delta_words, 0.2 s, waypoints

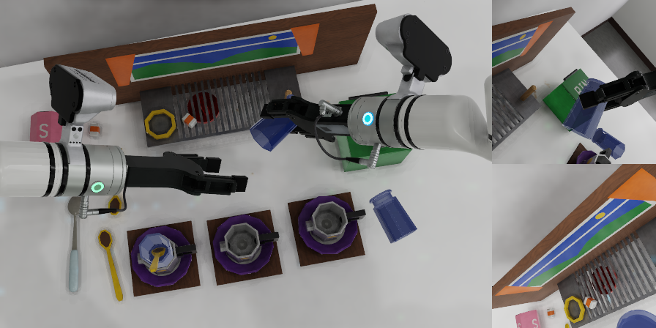R 50 766 295, -63 72 29, 70 69 -19, 41. L -29 733 210, 83 54 13, 52 -66 -55, 59. Camera 929, 0 96 29, 100 0 0

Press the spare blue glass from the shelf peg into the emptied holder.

R left 6 up 2 near 19 tipnear 9 cw 3 tipleft 12 close 41 L near 1 tipaway 0 close 1
